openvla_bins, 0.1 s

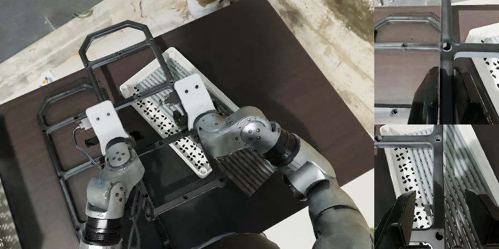R 3 -33 657, -29 -33 90, 91 -40 15, 49. L -167 -6 675, -34 -48 81, 90 -40 15, 14. Camera 729, 0 -34 -94

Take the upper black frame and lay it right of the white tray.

128 129 130 127 129 128 150 128 128 128 128 128 128 0
